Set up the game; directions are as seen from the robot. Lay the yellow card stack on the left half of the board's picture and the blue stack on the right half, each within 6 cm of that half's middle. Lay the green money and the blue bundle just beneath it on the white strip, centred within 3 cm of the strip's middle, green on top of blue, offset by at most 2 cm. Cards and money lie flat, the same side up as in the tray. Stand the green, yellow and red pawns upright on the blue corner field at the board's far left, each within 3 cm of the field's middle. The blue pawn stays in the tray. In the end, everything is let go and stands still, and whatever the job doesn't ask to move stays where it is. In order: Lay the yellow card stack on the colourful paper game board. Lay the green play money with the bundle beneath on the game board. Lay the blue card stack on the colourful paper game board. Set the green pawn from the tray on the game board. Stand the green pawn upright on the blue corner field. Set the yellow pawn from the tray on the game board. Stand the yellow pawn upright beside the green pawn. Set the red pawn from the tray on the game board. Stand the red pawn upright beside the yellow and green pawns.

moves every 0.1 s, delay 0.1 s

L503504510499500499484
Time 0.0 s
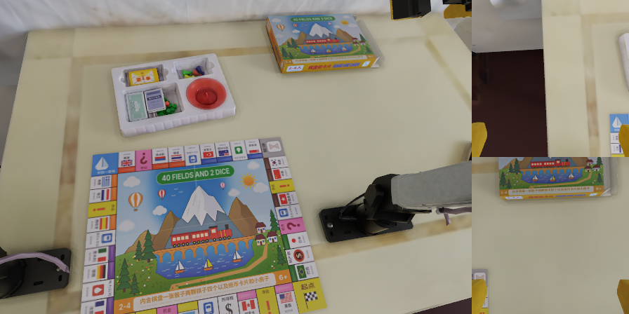C562 R586566353495589546599498515094 L390564321494587549599499513094

L507507519498499497484
L516516538495498495492
L522521551494497494500
L532527560493495494500
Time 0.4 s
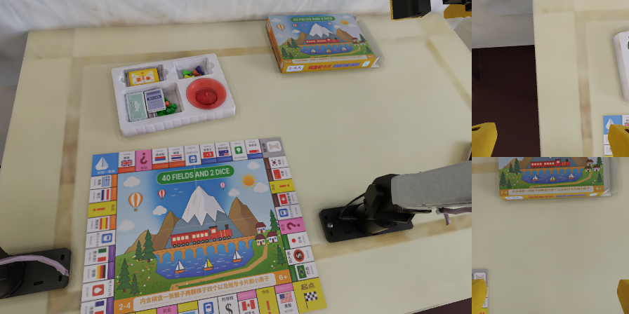C562 R586566353495589546599498515094 L393567326498589546599496512079

L537532561493494494500
L544535559493493495500
L546538555493492496500
L550540549494491497500
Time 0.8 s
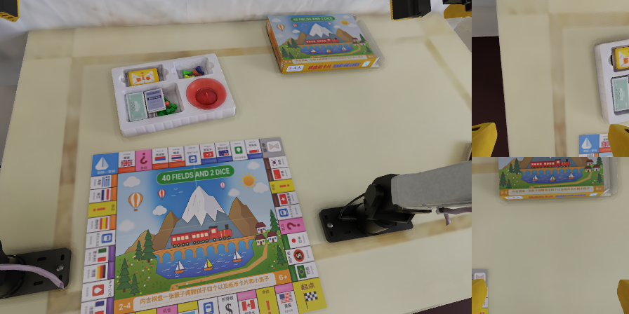C562 R586566353495589546599498515094 L408582348504594534599490514079

L552543545494491498500
L556545538494491499500
L558547535494492500500
L557548529495492500500
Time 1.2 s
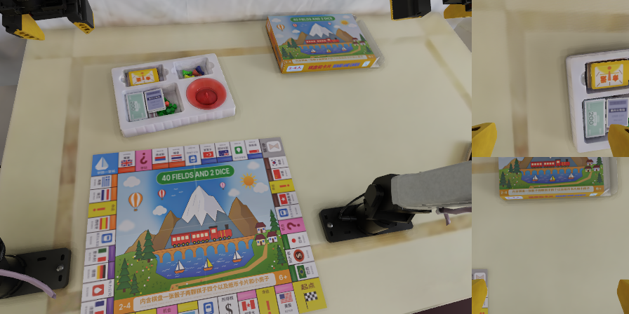C562 R586566353495589546599498515094 L425597360505597526598490519079

L556548526496492501500
L551545519496493502500
L548542515497493502500
L536531511499494502500
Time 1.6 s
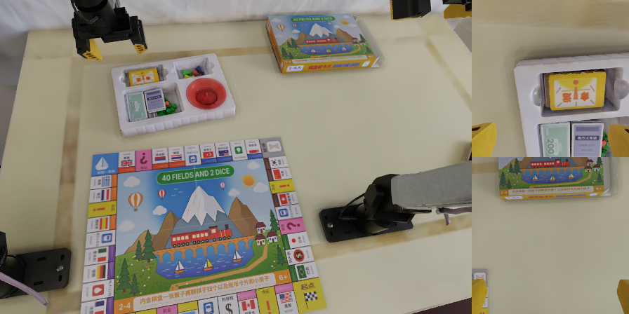C562 R586566353495589546599498515094 L447616367503599516597493524079

L526521509500495502500
L513509508502496501500
L505502507502498501500
L501500505
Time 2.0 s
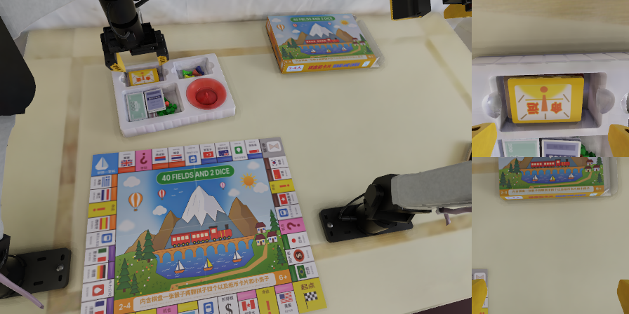C562 R586566353495589546599498515094 L455623369502599514596494528079

L501500505
L501501504
L501501504
L501502503
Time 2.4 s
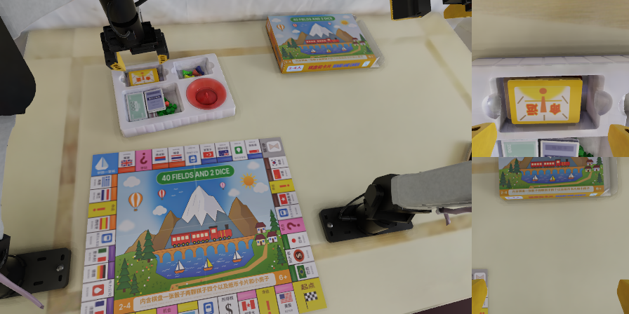C562 R586566353495589546599498515094 L455623369502599515596494528079

L501502502
L502501501
hold
hold
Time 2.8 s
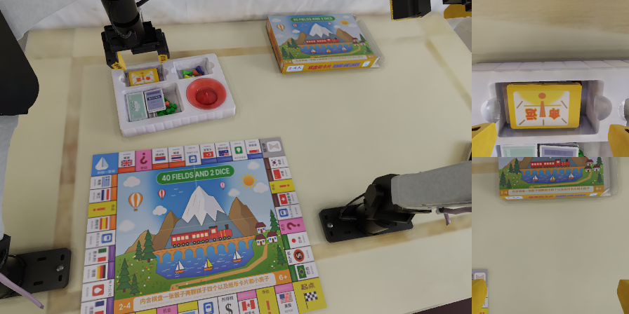C562 R586566353495589546599498515094 L455623370501599516596495528079

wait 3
L498506500499499500500
L496512500497499501500
L494517500496499501500
L493518500495499501500
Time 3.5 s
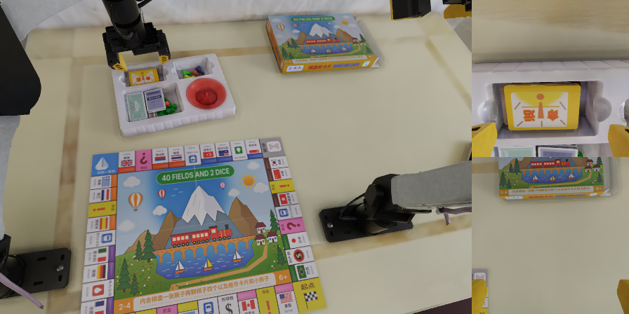C562 R586566353495589546599498515094 L455625370501599515596495528079

L493513500496499501500
L495509500
L495507500498499500500
L495507500
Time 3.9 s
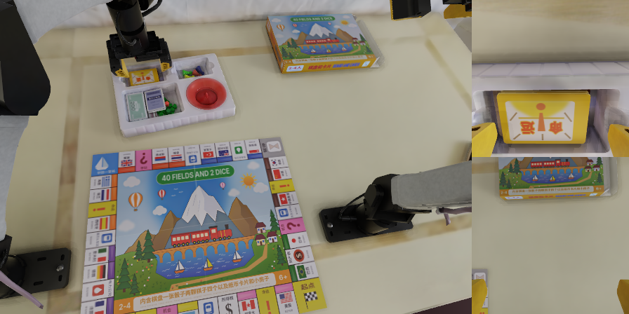C562 R586566353495589546599498515094 L455629370499599511596498528079

L495509500
L495509499498499501500
L495509499
L495510499497499501500
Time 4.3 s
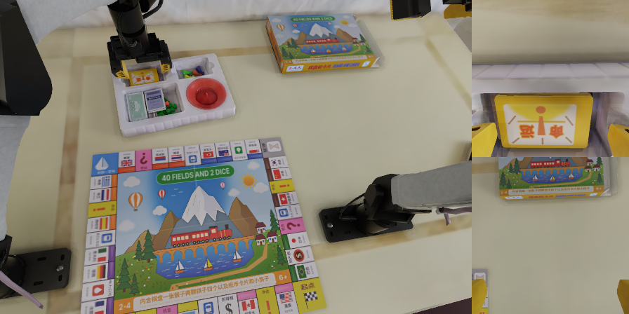C562 R586566353495589546599498515094 L455631369499599510596498528079

L494508499
L495505500
L495502500
L495502500
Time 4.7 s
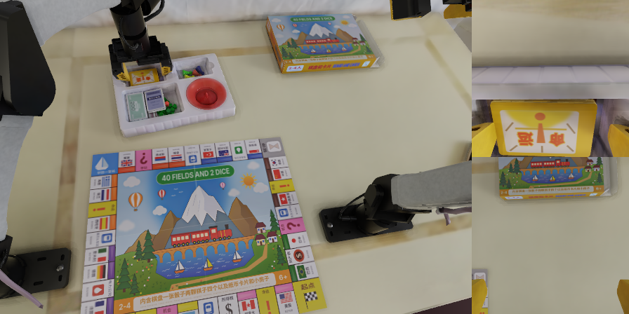C562 R586566353495589546599498515094 L455633370498600509596499529079

L495502500
L495502500
L496502500
L497502500
L498501500
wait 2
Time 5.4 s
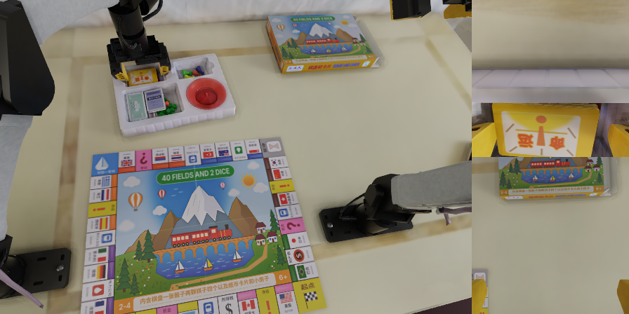C562 R586566353495589546599498515094 L454633370498600509596499529079

hold
hold
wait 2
L501499500501500499495
L501499500501500499495
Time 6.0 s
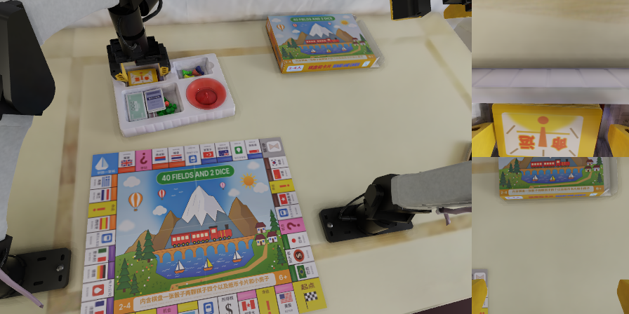C562 R586566353495589546599498515094 L453633370498600508596500529078

L500499498500500500492
L500500498500500500492
L500499499500500500492
L501499499500500500492
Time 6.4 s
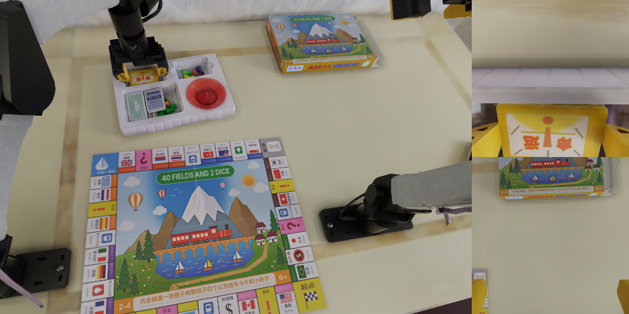C562 R586566353495589546599498515094 L453634369498600508596500529069

L501498499500500500495
L500498499500500500495
L501488501503500499506
L502477502505500498500
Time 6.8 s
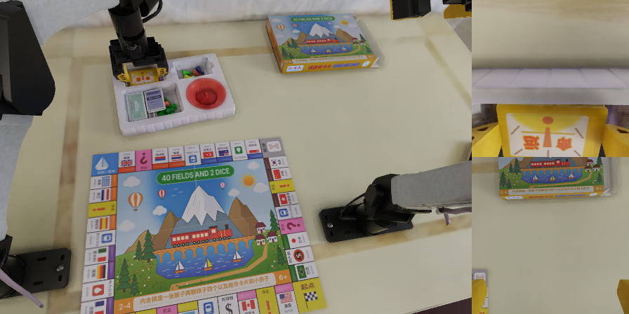C562 R586566353495589546599498515094 L453634369498600508596500529069

L502469503506500497500
L503462506508500497500
L503466505508500497500
L502473505506500497500
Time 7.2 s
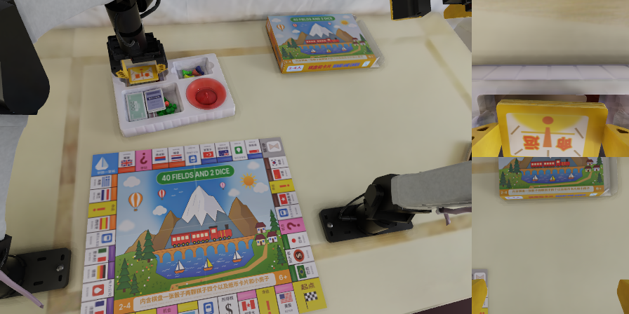C562 R586566353495589546599498515094 L453631370499599510596498529069

L502480503504500498500
L502485503503500498500
L502485503503500498500
L502486503503500498500
L502486503503500499500
L501487503503500499500
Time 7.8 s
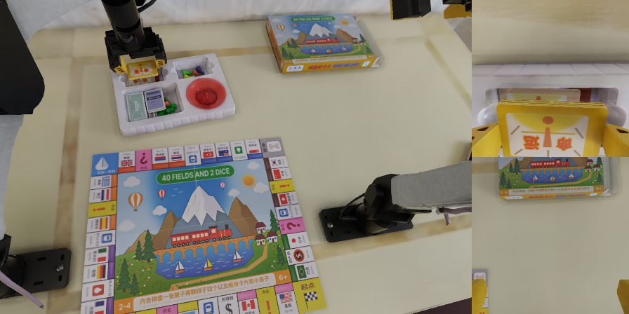C562 R586566353495589546599498515094 L454627370500599513596497529069

L501489504503500499500
L501493503
L501497501
hold
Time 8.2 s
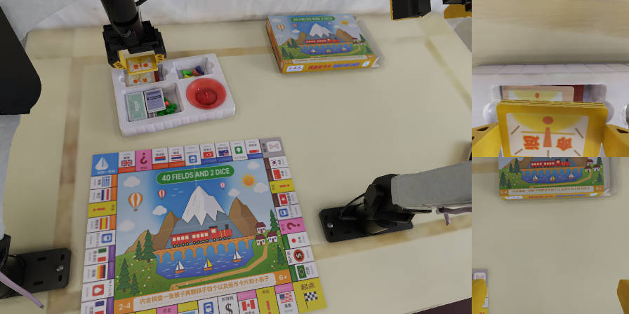C562 R586566353495589546599498515094 L454624371501599515595495529069

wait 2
L508490493502500499500
L516479486504501498500
L529474470504501497500
L544477457503502497500
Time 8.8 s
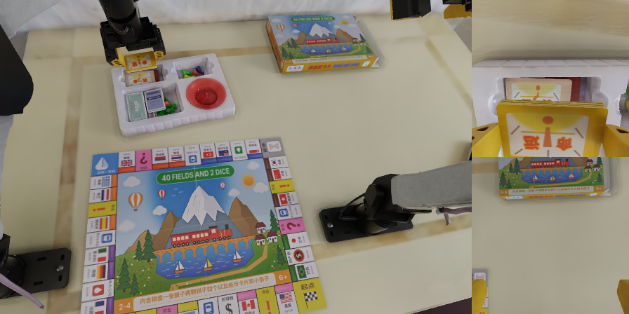C562 R586566353495589546599498515094 L455619369502598518595493530069

L551489439499503498500
L549500430497502498500
L542509423495501499500
L537511421495500500500
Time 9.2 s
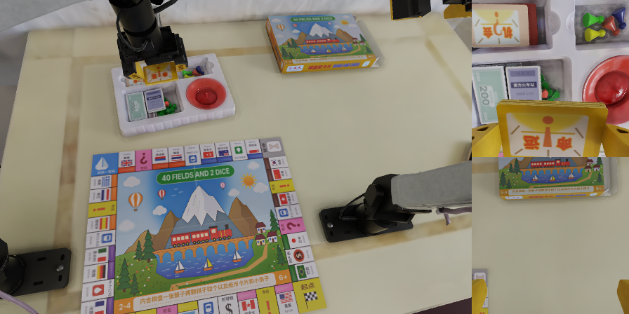C562 R586566353495589546599498515094 L471611350507598521596488524069

L530511419495499500500
L525511418496499500500
L515512416496499500500
L508513415496499501500
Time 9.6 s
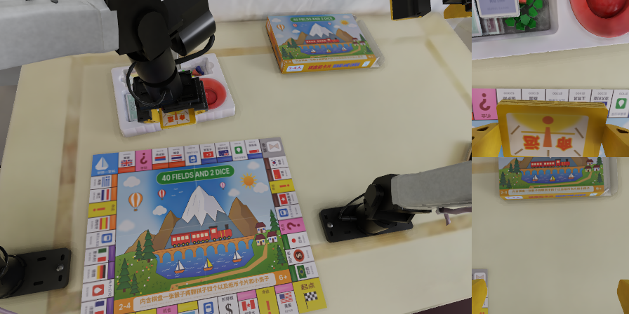C562 R586566353495589546599498515094 L482611322509598517597487520069

L498517415496498502500
L493521416496498503500
L483532421496498505500
L478541426496498507500
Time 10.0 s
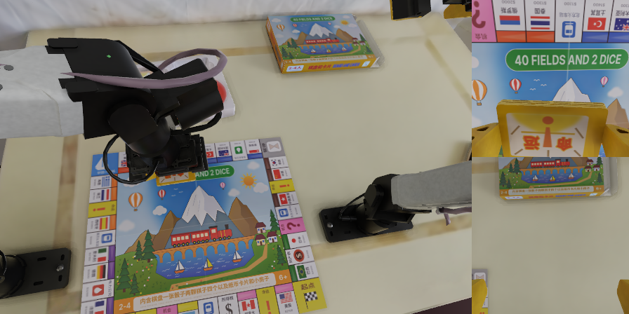C562 R586566353495589546599498515094 L483614293511599513598487517069

L474548443496497509500
L475549458497497510500
L481545478499496508500
L487540488500497506500
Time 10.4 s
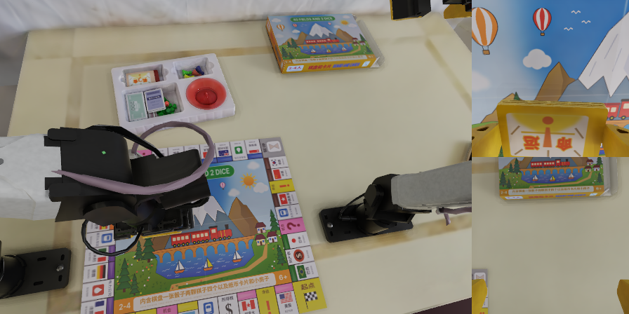C562 R586566353495589546599498515094 L477626274507599509598492517069

L490533495500498506500
L489530496500499507500
L488528497500500508500
L488526497500501508500
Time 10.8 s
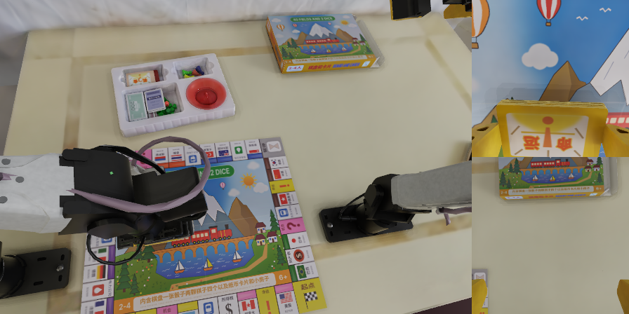C562 R586566353495589546599498515094 L477631273508599509598490520069

L488523497500501508500
L488520497500501507500
L489518497500501507500
L489517497500501507500
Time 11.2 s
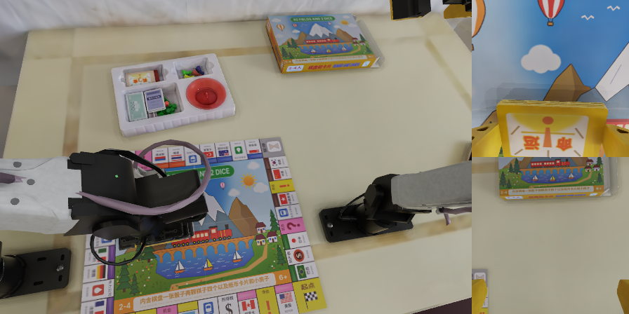C562 R586566353495589546599498515094 L477633273507599509598491520069

L489517497500501507500
L489517497500501507500
L490513498501501506500
L495507499501501503500
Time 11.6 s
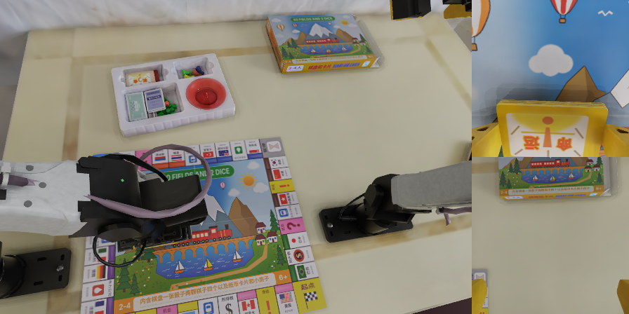C562 R586566353495589546599498515094 L475636272503600508598495519069

L498503501
hold
hold
hold
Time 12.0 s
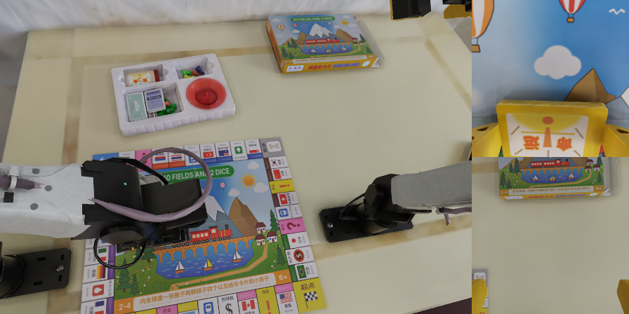C562 R586566353495589546599498515094 L474637272502600509598496519069

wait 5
L499501500500500501514
L499501500500500501514
L500499500500500500509
hold
